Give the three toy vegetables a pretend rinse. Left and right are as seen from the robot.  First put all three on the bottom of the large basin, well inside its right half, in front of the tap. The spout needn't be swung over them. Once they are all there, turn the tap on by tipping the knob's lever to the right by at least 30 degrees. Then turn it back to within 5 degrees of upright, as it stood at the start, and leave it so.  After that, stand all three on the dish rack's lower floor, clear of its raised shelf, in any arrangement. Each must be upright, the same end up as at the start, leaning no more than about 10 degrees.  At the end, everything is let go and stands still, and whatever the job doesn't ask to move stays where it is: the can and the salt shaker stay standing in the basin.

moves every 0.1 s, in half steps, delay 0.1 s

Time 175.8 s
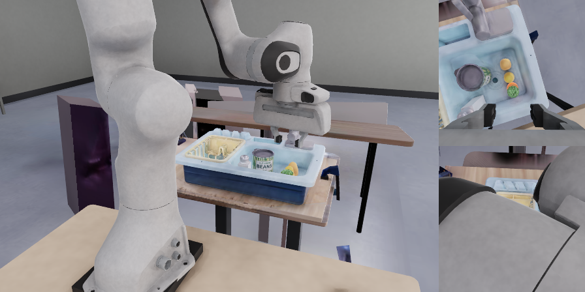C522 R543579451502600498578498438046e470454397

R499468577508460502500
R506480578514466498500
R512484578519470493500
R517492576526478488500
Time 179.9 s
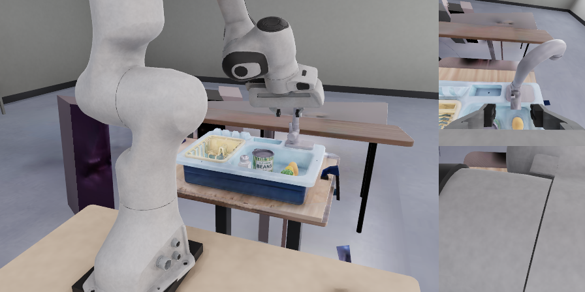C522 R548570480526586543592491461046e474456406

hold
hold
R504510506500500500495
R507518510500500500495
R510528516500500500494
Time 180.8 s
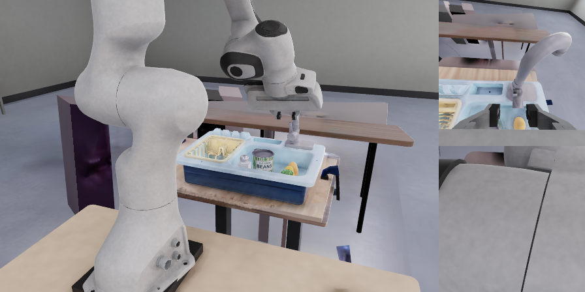C522 R547573480526586544592492461032e475456408

R523538526
R522534524
R520532523
R520532523
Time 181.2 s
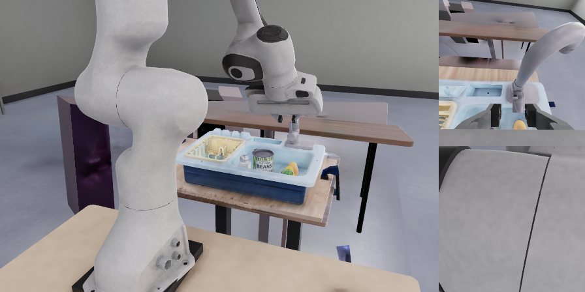C522 R548576482526586544592492462031e477457412

R520532523
R521532521
R520528518
R518524517
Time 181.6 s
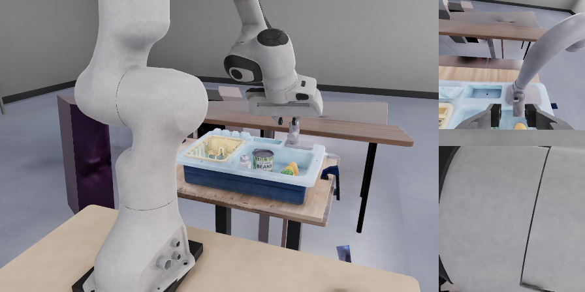C522 R549577483526586544592492462031e478458414

R517520515
R516518514
R515516511
R515516511
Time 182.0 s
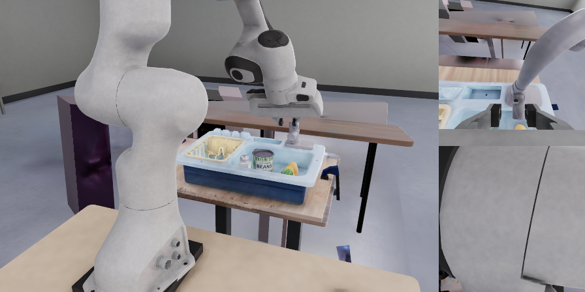C522 R549578483526586544592492462031e479459416

R514516509
R513514506
R509508504
R504502500
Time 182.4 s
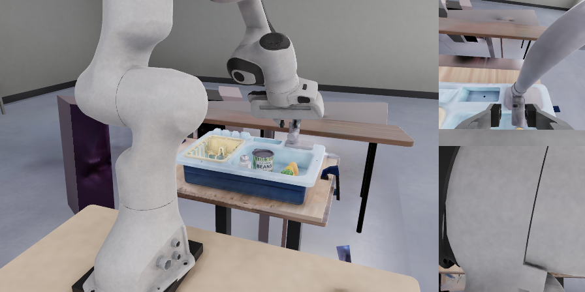C522 R551580485526586543592491461031e480460418

hold
R496494498
R496492498
R496492498
R497492496
R497492496
R497492496
R497494496
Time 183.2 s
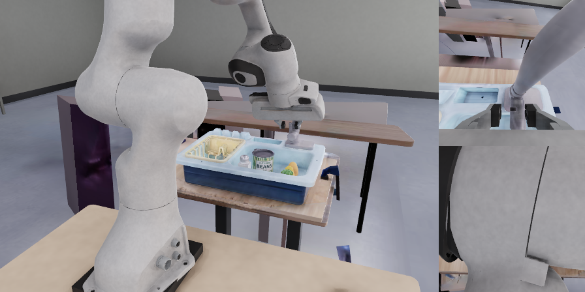C522 R552581485526587543592491461031e481461419

R497496496
R495498496
R495500496
R495502496
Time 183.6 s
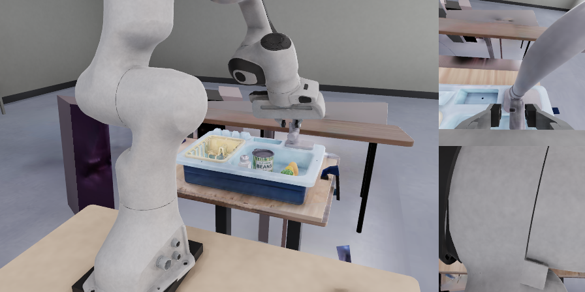C522 R552580485527586543592491461031e481460418

R495502496
R496502498
hold
hold
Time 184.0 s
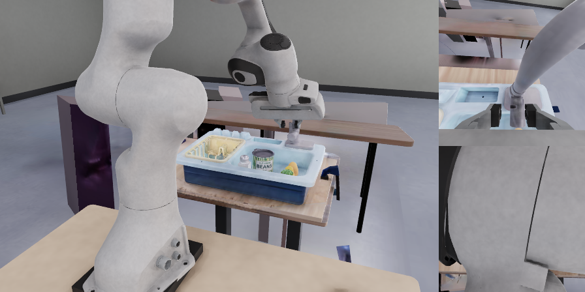C522 R551580485526586543592491461031e481460418

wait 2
R511500501
R522500501
R522500501
R528500497
R532500497
R535500496
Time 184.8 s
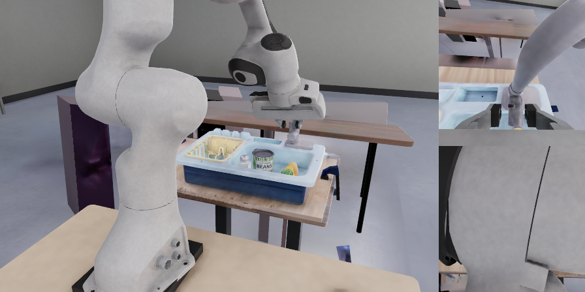C522 R552580484527586543592491461031e481460418

R531500499
R529502498
R529502496
R529502494
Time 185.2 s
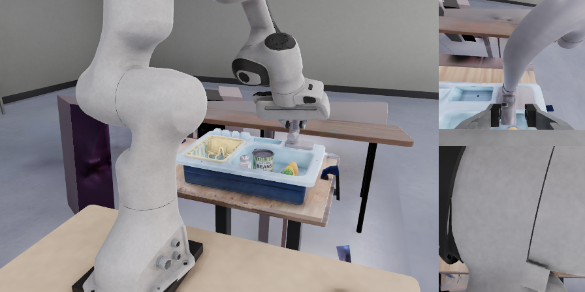C522 R554580483527586542592490461031e481460418

R526502497
R522502499
R519502502
R515502505
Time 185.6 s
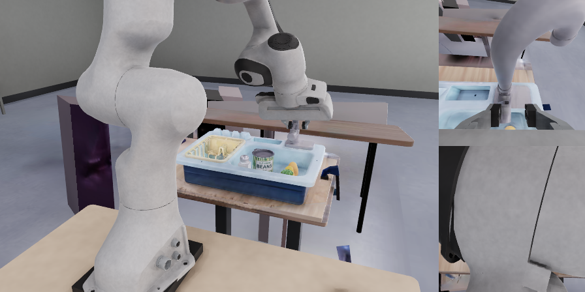C522 R556580481527586542591490461031e482460417

R514502504
R511504505
R506506505
R503506504
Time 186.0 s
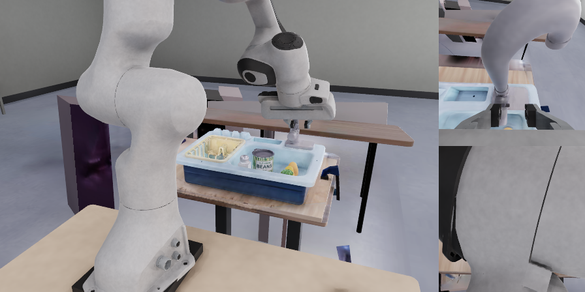C522 R558579482526586543592491461031e482460417

R501508503
R501508503
R502508501
R502506501
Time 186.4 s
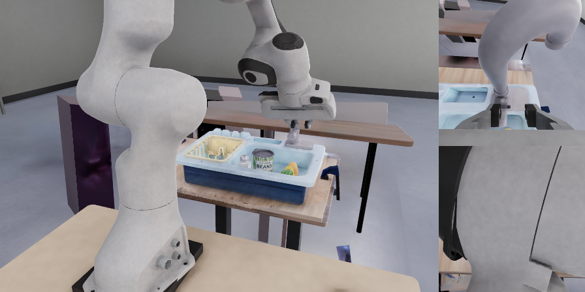C522 R558580482526586543592492461031e483460417

R500502500
hold
hold
hold
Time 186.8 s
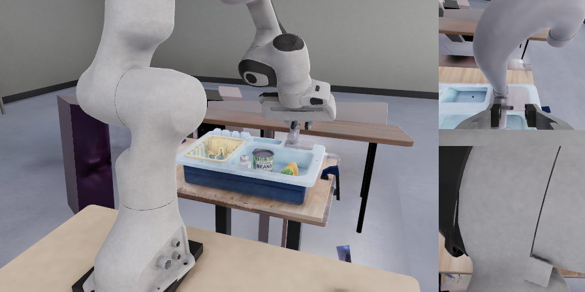C522 R558580482526586543592492461031e483461418

hold
R487498505
R475498510500502500500
R475498510
R470498512
R466498511
R465498508
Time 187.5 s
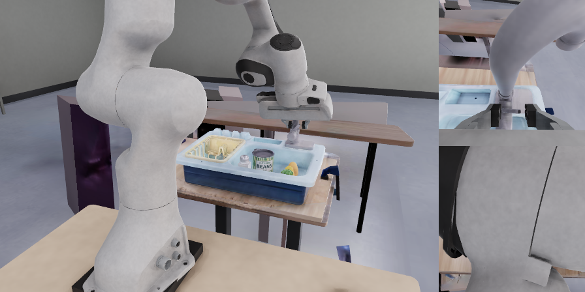C522 R556580484526586543592492461031e482461419

R470498503
R469500501
R468500498
R465500499
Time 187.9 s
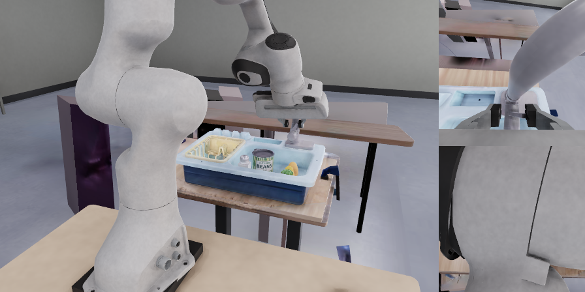C522 R554580486526586543592491461031e482461419

R465500499
R469500496
R474498494
R480498491
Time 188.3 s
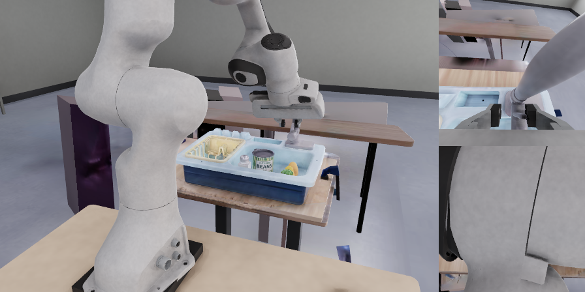C522 R552580487526586543592492461031e481461419

R483498490
R483498490
R483498490
R485496491
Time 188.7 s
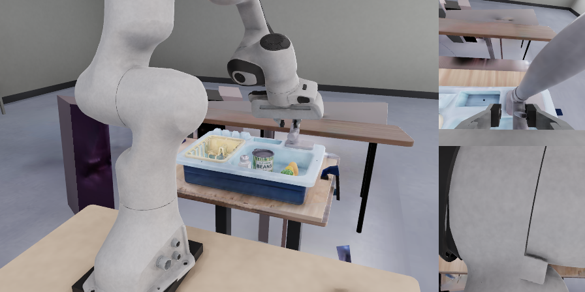C522 R551581487526587543591492460031e481461420

R487494494
R493492497
R496492498
R499492497
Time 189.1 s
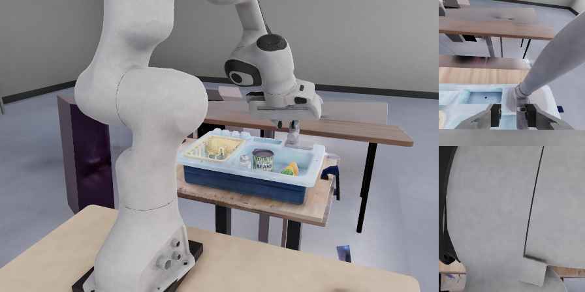C522 R549581486527587542591491460031e480460419

R500496500
hold
hold
hold
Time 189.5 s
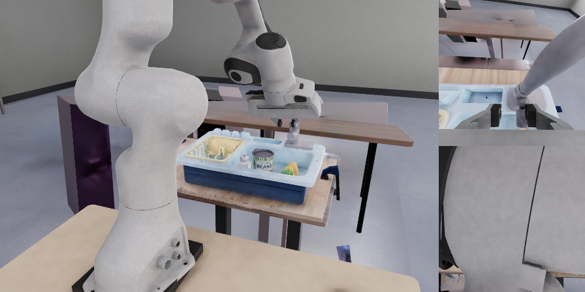C522 R549580486527586543591491460031e480460418

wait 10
R504490491
R507478481
R504468469496500503500
R500468467496502505500
R490460460495504506500
R484464464495502506500
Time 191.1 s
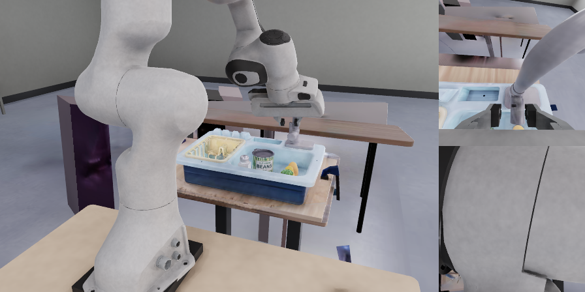C522 R551578484526588540592491461031e479459415

R484480459488504512507
R485496456482504516507
R492512450473506520500
R499522446467506522500
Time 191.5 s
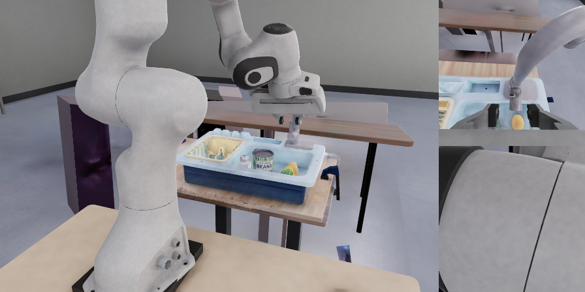C522 R550577480521592533592493462037e478457409

R503524446467506522500
R507520457471506520500
R508510473479504512500
R511508481481504509500
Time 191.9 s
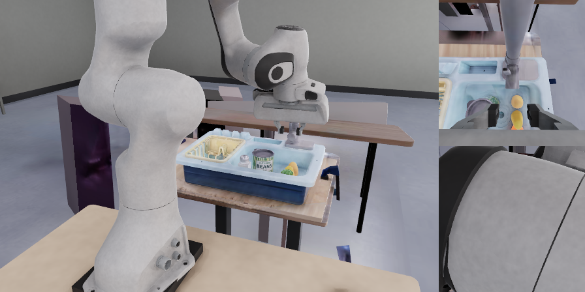C522 R549582472509598518592498461037e479457407

R513510486481502507500
R513514486481504507500
R518516486481504507500
R518514491485504504500
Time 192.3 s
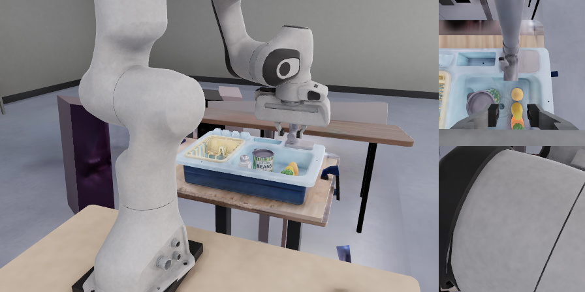C522 R548583469503599510592501461037e480457407

R520514490485502504500
R518514489483502503500
R518512489484502501500
R519508493489504499500
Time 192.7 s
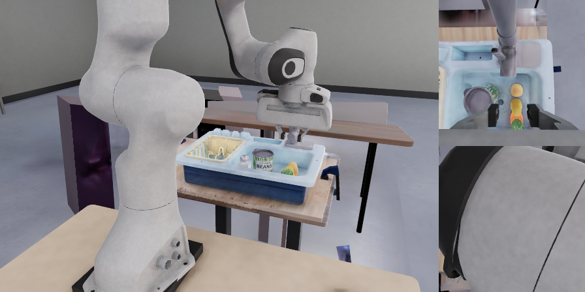C522 R549585468499600504592502462037e482458409

R517504497492504498500
R514502498493504497500
R514500498495504497500
R513500500495504496500
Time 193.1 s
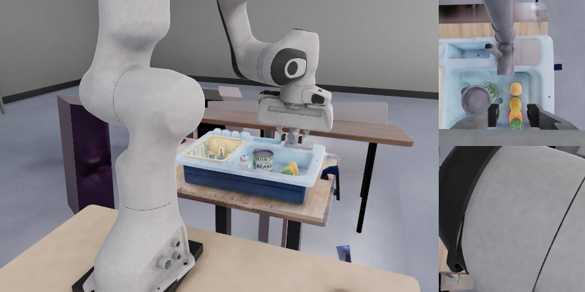C522 R549585467498600502592503461037e483458410

R512500499
R509502500
R504502500
hold
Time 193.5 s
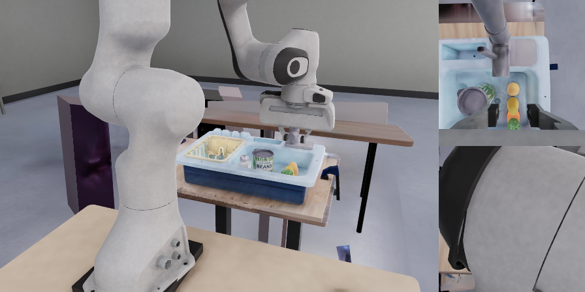C522 R551585467500600500592501460037e483458410

hold
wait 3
R499516502
R499536502
R499560502
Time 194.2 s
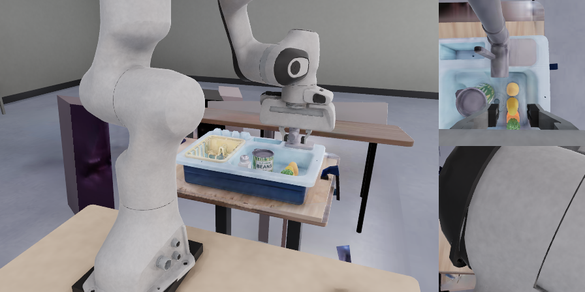C522 R551586467500600500592500460037e484459411

R498576504
R498576504
R495570506
R497556507
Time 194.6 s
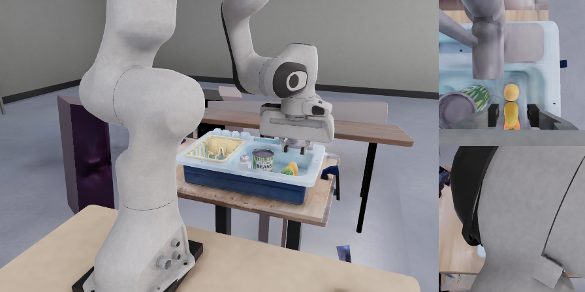C522 R551595466500600498591499459037e488461417

R498542508
R502528510
R503522508506498501500
R501520507506498501500
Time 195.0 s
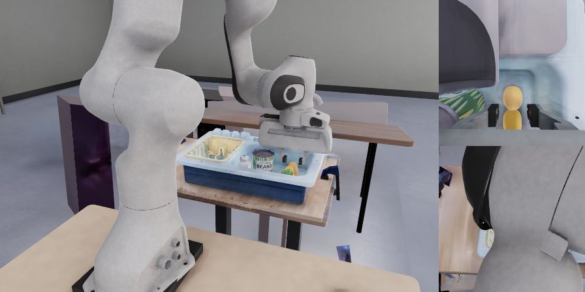C522 R551602466500600497591499459037e491464421

R501520507
R499522506
R500522509
R500516509
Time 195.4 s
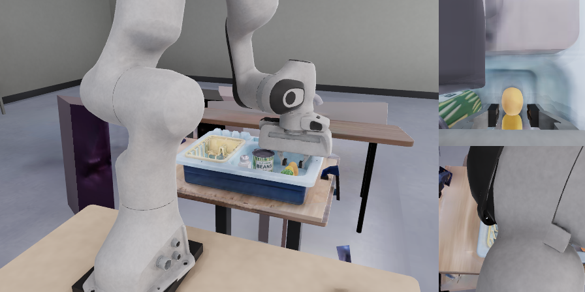C522 R551604466500600498591499459037e492466423

R500510509
R501506507
R501502507
R499502506
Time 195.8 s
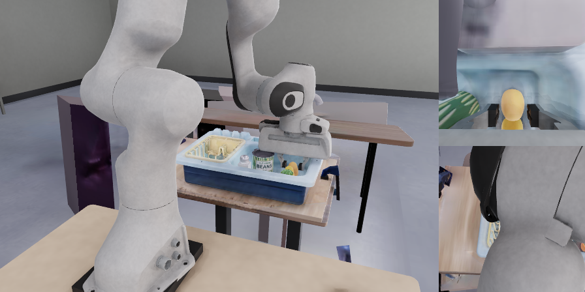C522 R551606466500600498591499459037e493466424

R500502504
hold
hold
hold
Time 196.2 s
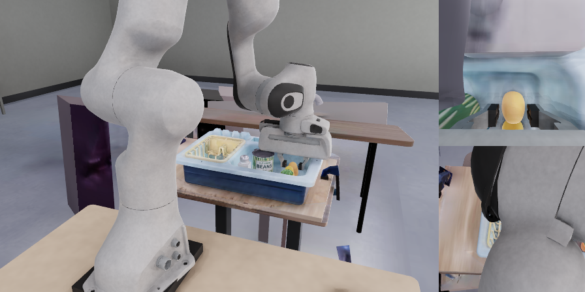C522 R551606467500600500592500460037e493467424

hold
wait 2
R498500499500500500495
R498500499500500500495
R498500499500500500494
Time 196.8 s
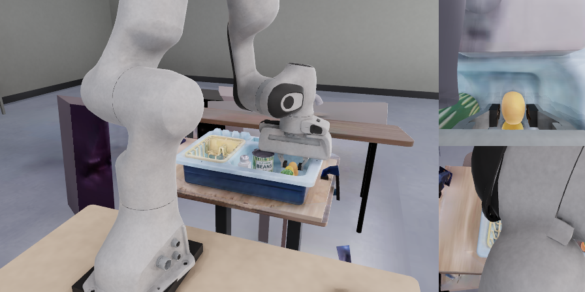C522 R551606467500600500592500460032e494467424

R498500499500500500494
R498500499500500500495
R498500499500500500494
R498500499500500500494
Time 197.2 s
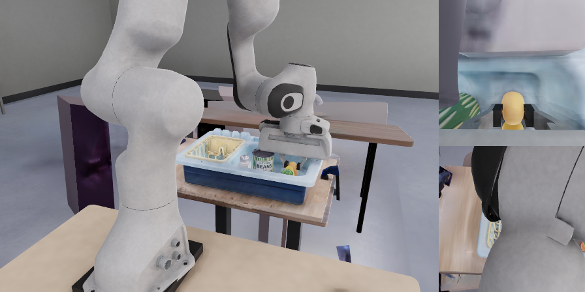C522 R551606467500600500592500460026e494467424

R498500499500500500495
R498500499500500500495
R498480499500500500507
R498460499
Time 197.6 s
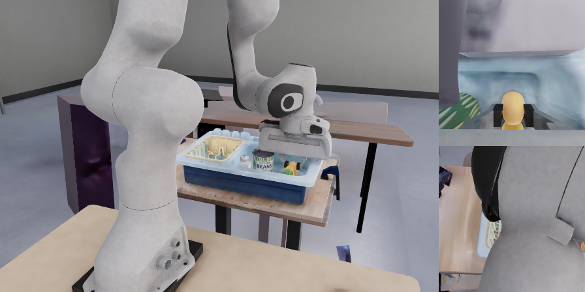C522 R551606467500600500592500460026e493466424

R498420499
R498380499
R485354500497508501500
R471344500498516499500
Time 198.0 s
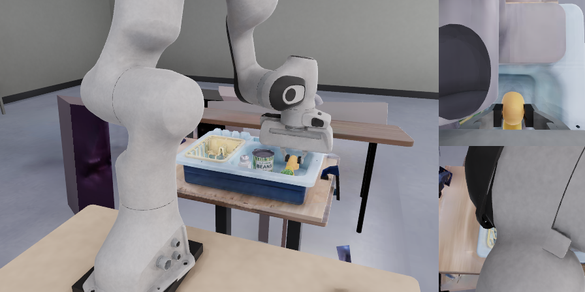C522 R552599468499600501592501460026e490464420

R446380503498530499500
R425424505496542498500
R409466502496550500500
R404490502494552499500
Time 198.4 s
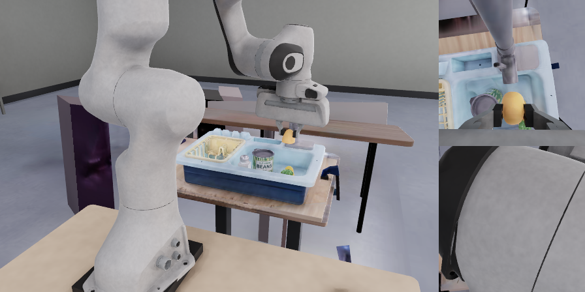C522 R546582471499600502584502447026e481457409

R404496502494554499500
R410492504495554497500
R412488505497556496500
R413484506498556495500
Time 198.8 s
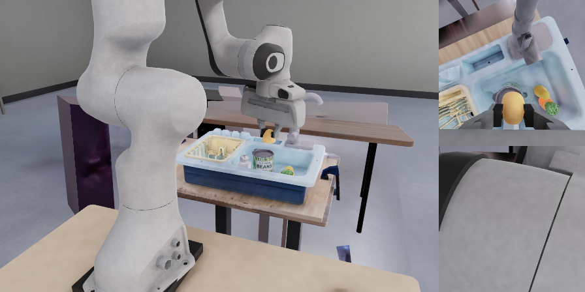C522 R533583474498600500566502425026e476456406

R413484506498556495500
R413484506498554495500
R413484506500554496500
R413484506500554496500
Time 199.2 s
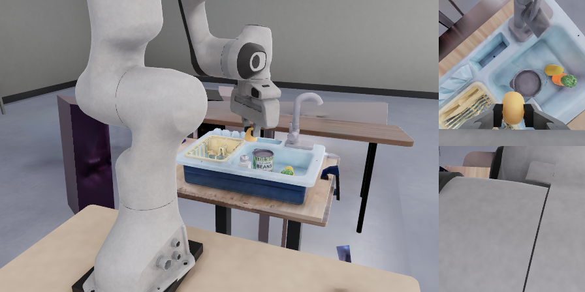C522 R520583477498600500543501410026e473455404

R414486504500556496500
R413486506500556496500
R415486507500556496500
R415486507500556496500
